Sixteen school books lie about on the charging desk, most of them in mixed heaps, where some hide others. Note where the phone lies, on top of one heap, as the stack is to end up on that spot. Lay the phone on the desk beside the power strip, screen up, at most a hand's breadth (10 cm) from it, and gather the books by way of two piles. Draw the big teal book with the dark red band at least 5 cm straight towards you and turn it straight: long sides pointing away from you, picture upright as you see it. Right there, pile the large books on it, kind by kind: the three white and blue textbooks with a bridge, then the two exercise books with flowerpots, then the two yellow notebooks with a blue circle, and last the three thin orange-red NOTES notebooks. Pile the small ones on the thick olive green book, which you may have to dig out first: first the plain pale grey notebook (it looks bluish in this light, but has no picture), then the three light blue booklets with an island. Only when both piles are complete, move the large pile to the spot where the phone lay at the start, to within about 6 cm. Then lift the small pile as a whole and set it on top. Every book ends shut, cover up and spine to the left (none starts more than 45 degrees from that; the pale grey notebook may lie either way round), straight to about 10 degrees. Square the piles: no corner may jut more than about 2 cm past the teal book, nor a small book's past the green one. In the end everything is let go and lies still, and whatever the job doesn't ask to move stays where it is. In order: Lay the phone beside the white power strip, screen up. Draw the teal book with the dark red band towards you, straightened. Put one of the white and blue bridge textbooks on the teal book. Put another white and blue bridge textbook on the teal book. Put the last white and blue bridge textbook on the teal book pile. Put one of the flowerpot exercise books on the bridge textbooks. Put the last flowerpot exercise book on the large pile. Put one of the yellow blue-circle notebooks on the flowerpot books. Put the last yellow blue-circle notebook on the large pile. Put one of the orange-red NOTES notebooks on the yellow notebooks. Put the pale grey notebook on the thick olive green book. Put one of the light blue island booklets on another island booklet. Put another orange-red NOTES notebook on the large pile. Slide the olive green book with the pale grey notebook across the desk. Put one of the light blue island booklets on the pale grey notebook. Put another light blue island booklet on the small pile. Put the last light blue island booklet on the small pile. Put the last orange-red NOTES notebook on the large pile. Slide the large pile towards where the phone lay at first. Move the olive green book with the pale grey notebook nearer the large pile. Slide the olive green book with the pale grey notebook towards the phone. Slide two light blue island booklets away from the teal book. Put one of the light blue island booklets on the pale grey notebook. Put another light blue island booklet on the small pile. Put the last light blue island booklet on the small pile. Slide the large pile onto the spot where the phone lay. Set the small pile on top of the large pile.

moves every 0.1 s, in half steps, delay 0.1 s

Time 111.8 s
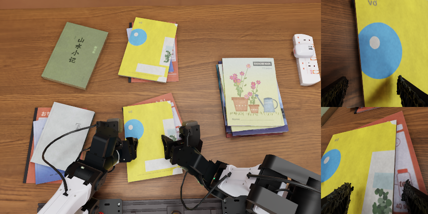C571 R507718301455556569589537528059 L474717296534580549593463496058

R474498474499496502500 L528494485501500496500
R468494480495492507500 L525488493500500490500
R455486480492486514500 L528482498499504484500
R438480476489478519500 L540476496499510480500
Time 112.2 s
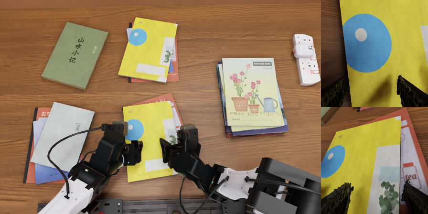C571 R506718299454556570588537528059 L477717295536580549592461496058

R431474473489476522500 L544470497499512477500
R421470469487472525500 L552466495500516473500
R419458470489472526500 L554458496501516474500
R418448471490472527500 L553450498501516474500
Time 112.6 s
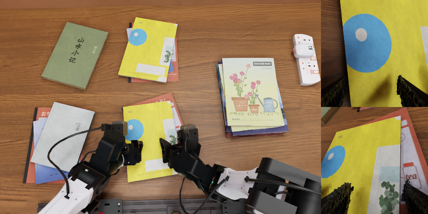C571 R506718299454556569588538528059 L477717295536580549592461497058

R414428473492472529500 L554434499504518473500
R412410475494472533500 L555422502504518473500
R416390480497476532500 L557402509508518474500
R418380484499478533500 L558390512510516473500
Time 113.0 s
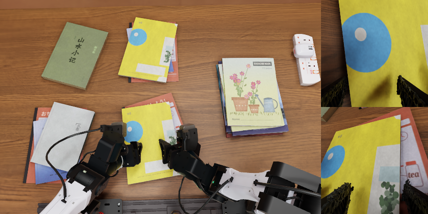C571 R505714298454558567588538528059 L477713293536581547592461497058

R427368485500478534500 L563380515511516474500
R438362488501476533500 L569376517511516474500
R467370499501476530500 L592376526511514474500
R490382507500474527500 L609380533511512474500
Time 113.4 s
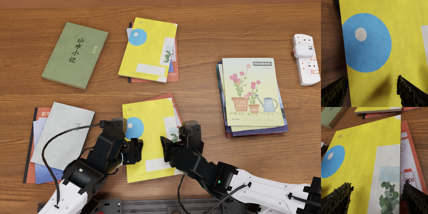C571 R510704300456558569589538525059 L481702296537579548592461495058

R507408510500472524500 L624402536508512474500
R515430510501468523500 L627424538506508477500
R515446506503464520500 L627436538506508477500
R513464495501460516500 L626438537506506477500
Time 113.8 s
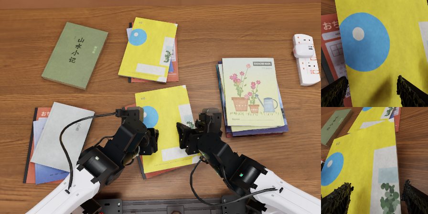C571 R524696309458554573589541521059 L495698302538579549592460493058

R510472490499458512500 L618436537506506477500
R510474490499458512500 L616436537506506477500
R506468495502458514500 L616434537509506477500
R504462498504458515500 L616434537511504478500
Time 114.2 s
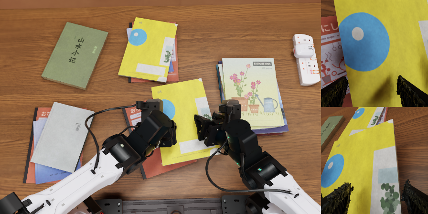C571 R535696313458555572589540520059 L506697306538578549591460493058

R504458501507458515500 L616434537509504480500
R503448507510458517500 L616434537508506479500
R505442513513458516500 L620434538508506479500
R509442519513458516500 L624436536508506479500
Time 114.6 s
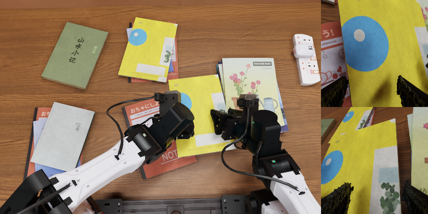C571 R547696317459557572589541519059 L518694312538577551591460492058

R517444522513460516500 L631436536509506480500
R520444524515460518500 L636438537509506480500
R525442527517462517500 L637436535507506480500
R525442530520462517500 L636438533507508480500
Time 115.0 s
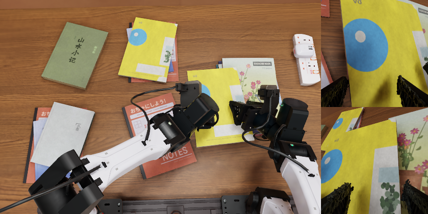C571 R563696323460558571590541516059 L533692320538575554591459491058

R526440533523464516500 L635440531507508480500
R528440537523466516500 L634442529505508482500
R528442537521468515500 L632448525504508483500
R530444538521470515500 L631450522505508482500
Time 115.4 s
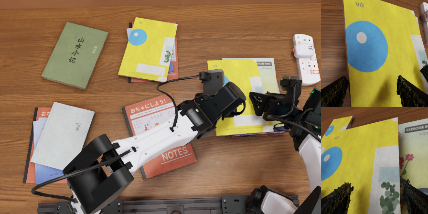C571 R578694330461558571590541516059 L548690327539573556591459491058

R525468537522470513500 L624472519505508482500
R521490537522472513500 L619494515504508483500
R494516523518474515500 L591520503502510487500
R473526510517474517500 L569534492501510488500
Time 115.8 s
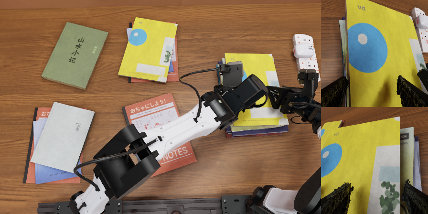C571 R590699335461558571590540517059 L561694334539571559591459490058

R457518499515476518500 L552528483498510489500
R449520486509478521500 L542528476496510492500
R446510486507480522500 L538524470494510491500
R446502489508480520500 L539522469494512491500
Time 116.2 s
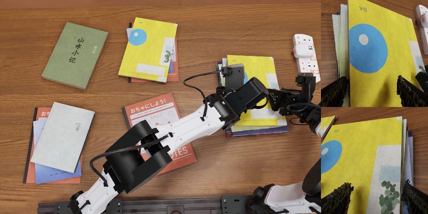C571 R591706335461558572590539518059 L562699335538570560591459491058

R463494496508484513500 L525522476495508497500
R478496499505490506500 L509524484498504503500
R493496503506494502500 L496524492498500506500
R508498503504498498500 L482524502500496510500
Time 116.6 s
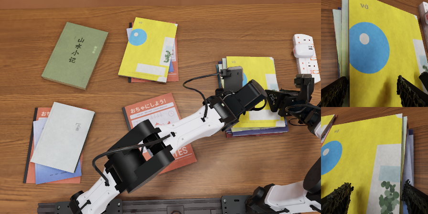C571 R591707336461557572590538519059 L562702334537571559591460491058

R520488509509498494500 L474514502500496507500
R531476519514496490500 L467510501501496506500
R542452530522496486500 L470488504
R546430540527494482500 L480454508507498497500
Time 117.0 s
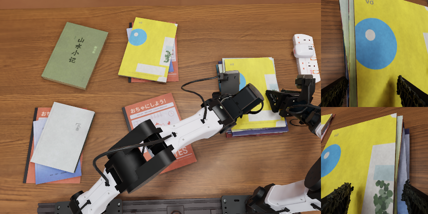C571 R594707336463557573592536519059 L559707333534574558593464492058

R537404541530494482500 L494410515511498491500
R527386538530492482500 L501384520512498486500
R494402501507492500500 L491386513508498496500
R471422468485494518500 L484390508503498502500
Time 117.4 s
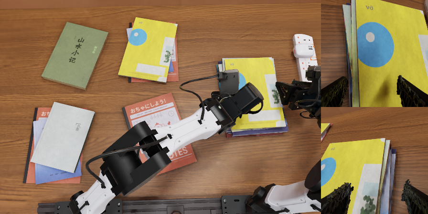C571 R598698340466556576593530520059 L558700332535573558593463491058

R475442473490494515500 L488408511
R493448500508494503500 L497424515507498493500
R502452511514494498500 L498442516507498493500
R500454510514494498500 L497452515506498495500
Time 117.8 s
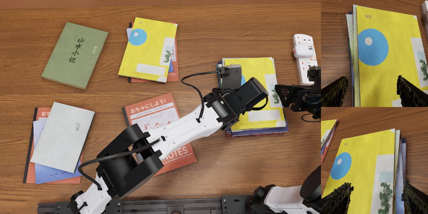C571 R595696335461561569590539517059 L557695331533575557593465492058

R500454510514494498500 L497452515506498495500
R502456511514496498500 L498450516507498493500
R500462510513496499500 L497454515506498495500
R498478506507496500500 L496466512505498496500
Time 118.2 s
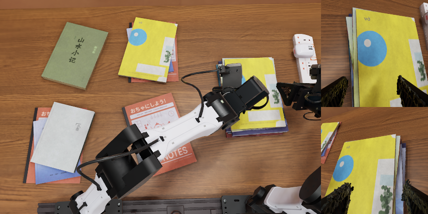C571 R595691336461557572591537520059 L557690333535573559593463492058

R499490502 L497484508
hold
L498506499
L498506499
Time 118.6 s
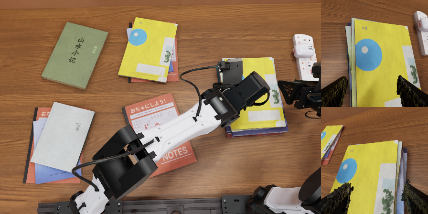C571 R595690336460556572590537521059 L557688333535572560592463491058

L498506499
L500506500
L500506500
L500506500
L500506500
L500506500
L500506500
R479502509500502500493 L479506512500500500493
R458502522500502500493 L458508524500500500493
R424506532 L427510541502502501500
R398520533493506507500 L409506546
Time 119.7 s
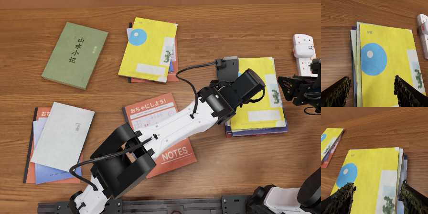C571 R591687341460554574591533525052 L550689338533572562593463493052

R390528535489514509500 L399502549503510500500
R389530536486522510500 L399502549506516499500
R392532539483526510500 L399508546506520499500
R398532541484530508500 L401514543504522501500
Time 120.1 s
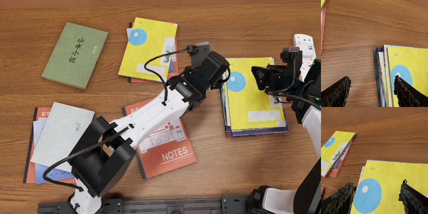C571 R569687350459552575590534526052 L531688351533568566593463492052

R404534542485532507500 L405514541504522501500
R406542544484532506500 L408512540506524499500
R407546549484532506500 L408510540507524497500
R410532559490532503500 L410508541507526497500
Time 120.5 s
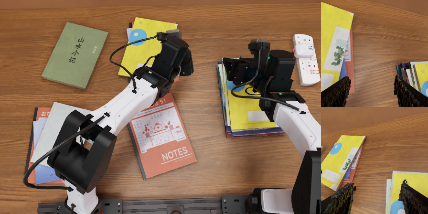C571 R549690356462555575591537519052 L511690362535565567592463488052

R408518565496532502500 L412508541507526497500
R408516565496532502500 L415506540510526497500
R407518562497532500500 L417512542508526496500
R407518562497530500500 L417522542507526497500
